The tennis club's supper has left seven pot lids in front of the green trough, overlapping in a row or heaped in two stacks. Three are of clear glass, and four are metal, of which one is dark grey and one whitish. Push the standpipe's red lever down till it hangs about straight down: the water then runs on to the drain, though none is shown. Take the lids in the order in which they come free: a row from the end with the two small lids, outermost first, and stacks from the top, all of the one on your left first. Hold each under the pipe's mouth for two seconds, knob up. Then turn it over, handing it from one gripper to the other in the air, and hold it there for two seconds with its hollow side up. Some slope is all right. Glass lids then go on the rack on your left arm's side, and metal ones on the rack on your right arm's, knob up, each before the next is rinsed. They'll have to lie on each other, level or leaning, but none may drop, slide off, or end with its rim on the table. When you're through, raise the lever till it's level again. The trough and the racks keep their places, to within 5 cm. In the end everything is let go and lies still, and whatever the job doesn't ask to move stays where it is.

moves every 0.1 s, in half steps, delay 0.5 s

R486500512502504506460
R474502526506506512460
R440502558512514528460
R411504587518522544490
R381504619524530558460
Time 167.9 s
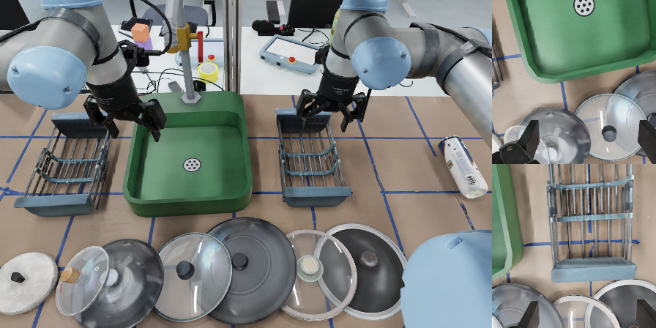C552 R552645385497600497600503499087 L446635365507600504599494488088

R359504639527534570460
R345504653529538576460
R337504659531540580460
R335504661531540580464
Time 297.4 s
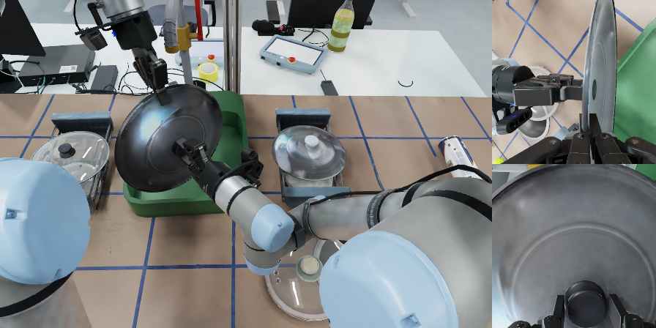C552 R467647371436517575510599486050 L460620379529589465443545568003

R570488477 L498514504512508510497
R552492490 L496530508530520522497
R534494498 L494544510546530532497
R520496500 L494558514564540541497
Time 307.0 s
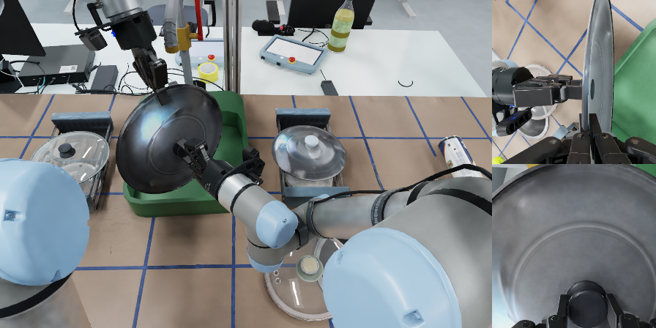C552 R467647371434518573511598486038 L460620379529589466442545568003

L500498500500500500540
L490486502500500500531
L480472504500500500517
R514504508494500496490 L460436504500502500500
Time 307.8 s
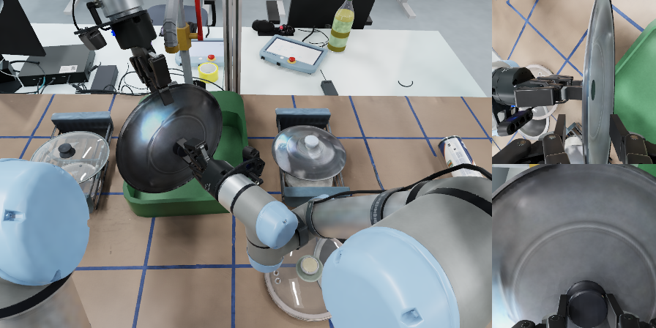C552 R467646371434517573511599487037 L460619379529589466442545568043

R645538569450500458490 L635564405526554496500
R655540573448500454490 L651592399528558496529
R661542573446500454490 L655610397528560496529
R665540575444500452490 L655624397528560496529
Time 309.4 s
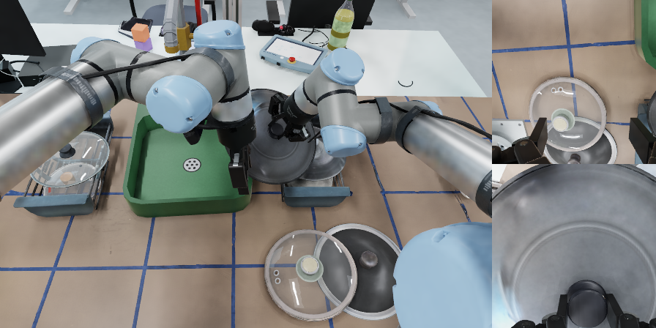C552 R528663403473591530561541432037 L507649346515597484510515598075

R540580514486500488490 L629642415526556496500
R522564506492500494490 L605618431522546496500
R512550502 L584596445518536498500
R506534500 L554564462512524498500
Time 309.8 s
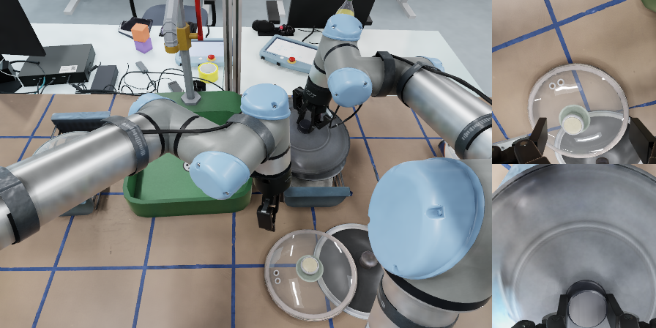C552 R550669413494600506566508426037 L524668335514599492534503594075

R504522498 L532542476508514500500
R504514498 L516524486504508500500
R502508498 L506514494
R502506498 L502508498
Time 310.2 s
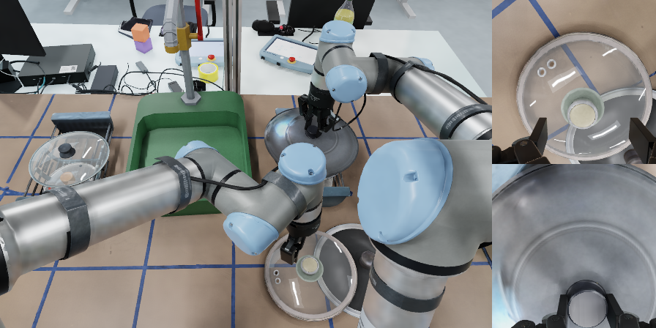C552 R556678416501600498567498426037 L539684325514599499555493583075

R502504498 L500506498
R502504498 L500504500
hold
hold
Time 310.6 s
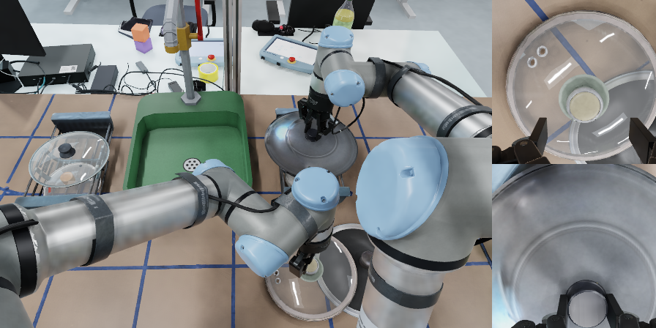C552 R556681416501600498567498426037 L545690322515599502561489579075

hold
hold
hold
R500498500500500500528 L502514502
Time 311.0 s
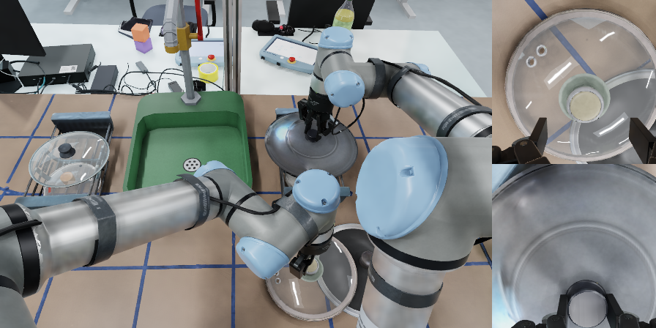C552 R557682416501600498567497426037 L545690322515599503562489578075

R500498500500500500528 L504528504500500498500
R500498500500500500528 L508554506502500496500
R500498500502500500528 L510574508
R500482500502500500522 L512578506
R500468500502500500508 L512576504
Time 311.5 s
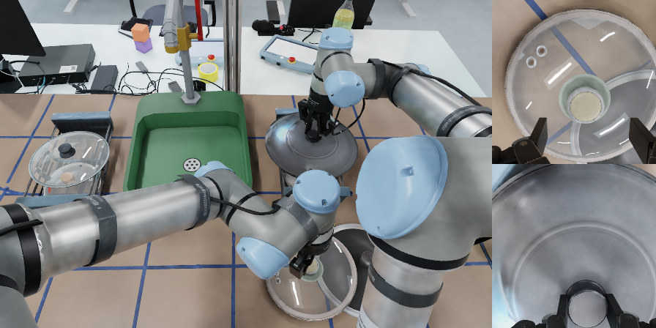C552 R557682416501600497567497426037 L545691322515599503562489578075

R500434500 L508556502500500498460
R500404500 L506538502500500498460
R500400500 L504518500500500498460
R500404500 L502506500
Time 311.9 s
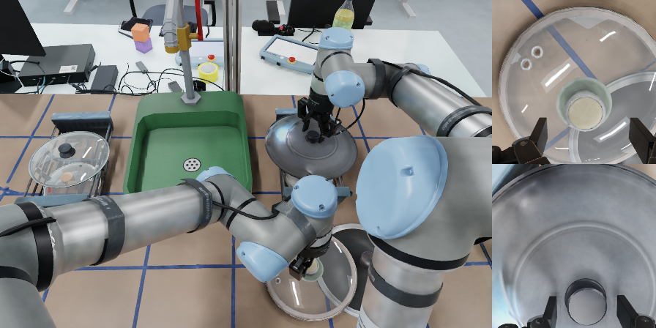C552 R557682415501600497567497426061 L546696322516599503561488578075

R500430500 L500500500500500498460
R500454500 L500498500500500500460
R500472500 L500498500500500500460
R500484500 L500498500500500500460
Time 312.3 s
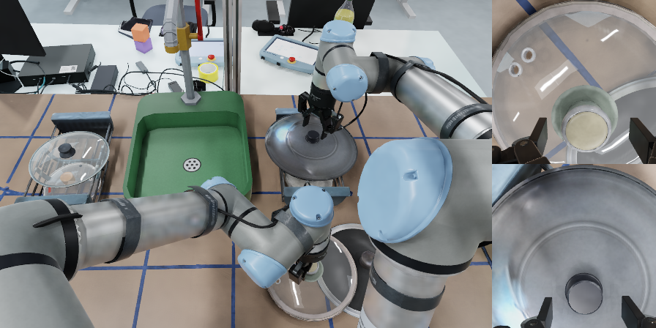C552 R557676415501600498567498426065 L547703323517599503561487578069

R500492500 L500498500500500500460
hold
hold
R500504500
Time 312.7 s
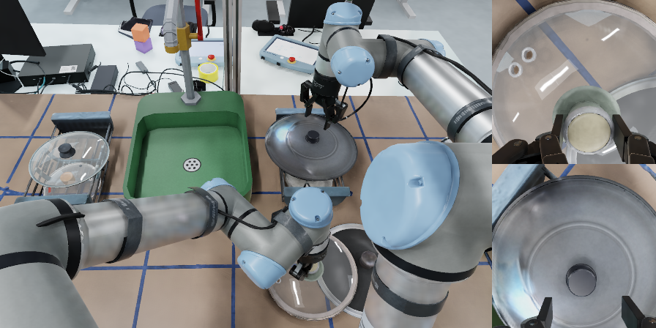C552 R557667415501600498567498426065 L547704323517598503561487578046

R500504500
R500504500
R500504500
R500504500
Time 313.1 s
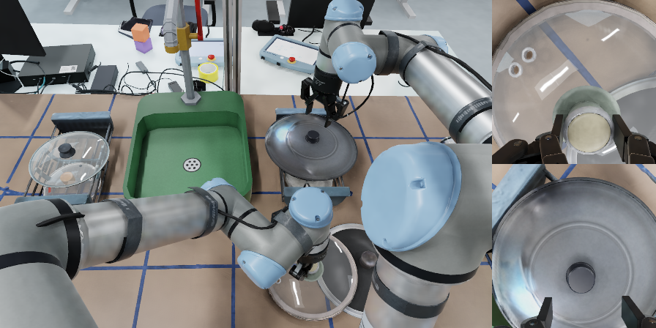C552 R557665415501600498567498426065 L547704323517599503561487578046

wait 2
L500482500
L500462500
L480424512
L460392524
L414390553500500498490
L375398579502500496490
L343416599
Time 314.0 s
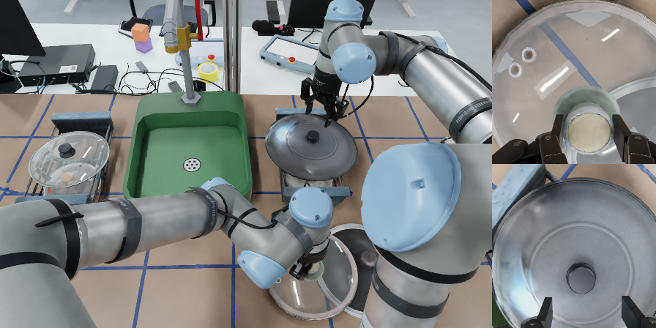C552 R557666415501600498567498426065 L547703323517598503561487578046

L323432611504500494490
L317440621504500494490
L313446627504500494490
L317450637504500494490
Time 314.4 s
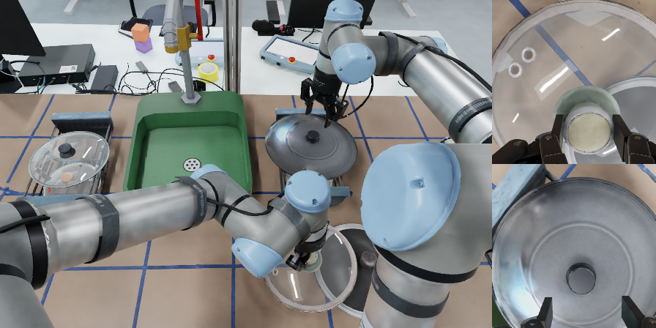C552 R557666415501600498567498426065 L543692326517598504561486578046

L319452643504500494490
L325454649502500494490
L329454655502500494490
L335454663504500494490
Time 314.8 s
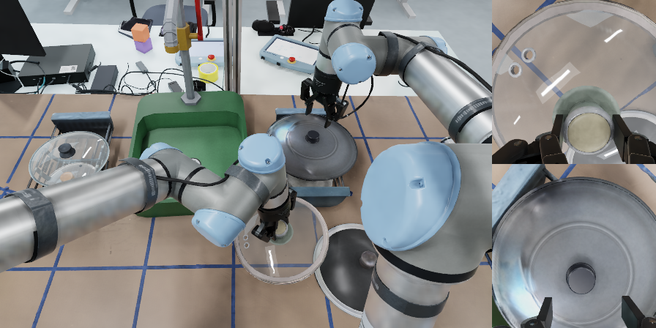C552 R557666415501600498567498426065 L523683340520598505561483578046

L339454667504500494490
L343458671504502494490
L347460675504502494490
L349460677502502494490
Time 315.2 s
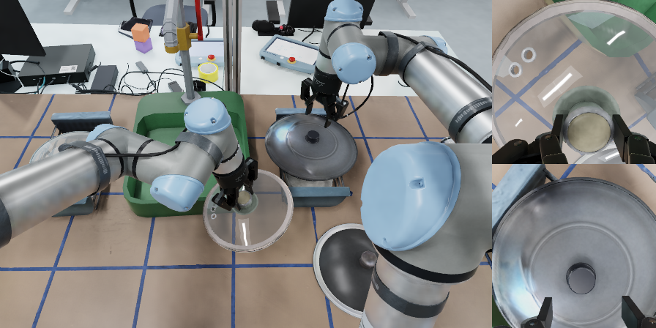C552 R557666415501600498567498426065 L501677357522597507560481577046

L351462679502500494490
L357464675
L361466667502500494490
L385472639
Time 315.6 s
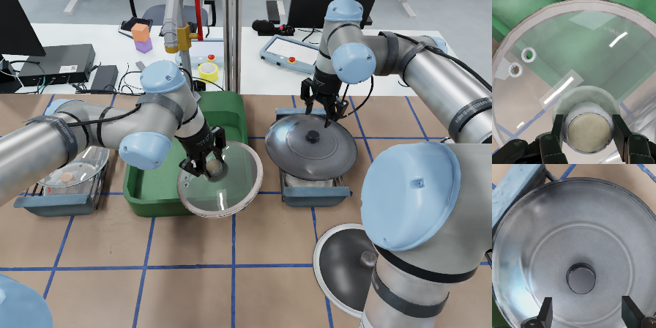C552 R557666415501600498567498426065 L482671377525596509560477577046

L407478611
L437488574
L464494544
L480500522
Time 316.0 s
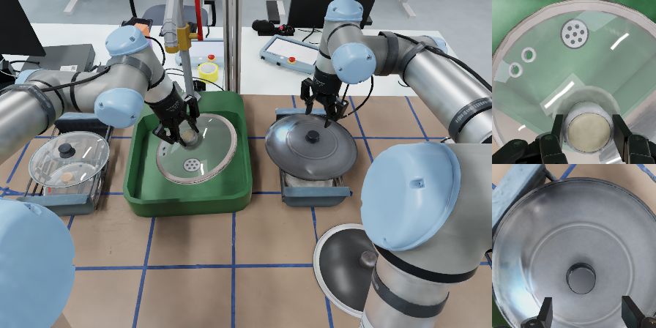C552 R557666415501600498567498426065 L464665398527596510560475576046

L492502510
L496504504
L498504502
L500504500
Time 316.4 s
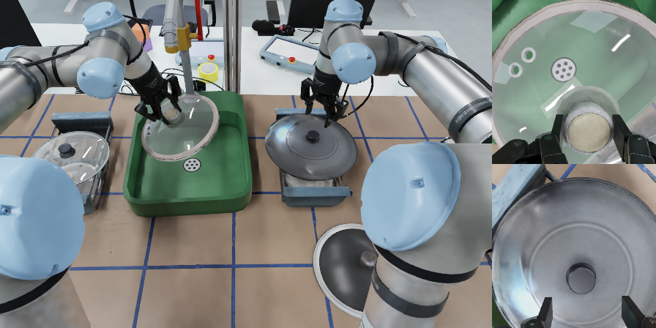C552 R557666415501600498567498426065 L452662413528595511559473576046

hold
hold
hold
hold
